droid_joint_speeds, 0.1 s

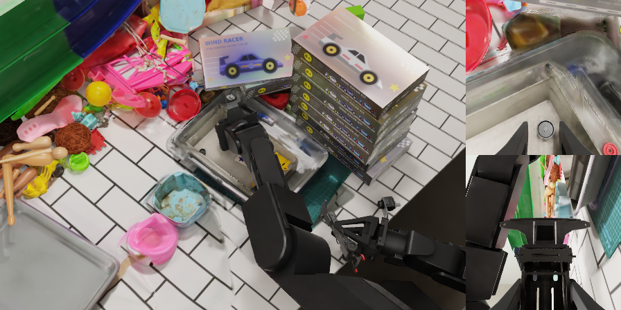R joints 23 2 23 -108 -83 3 8, 302 -7 85, 87 50 0, 0 -1 -100, 35. L joints 55 7 -57 27 45 11 -24, 685 -37 36, 73 -26 -64, -34 -94 -1, 24. Camera 122 459 1151, 38 -34 -86, -67 -74 0

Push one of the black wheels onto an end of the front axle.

[0.00, 0.00, 0.00, 0.00, 0.00, 0.00, 0.00, 1.00, 0.02, 0.08, 0.01, -0.23, 0.00, -0.09, 0.11, 0.76]
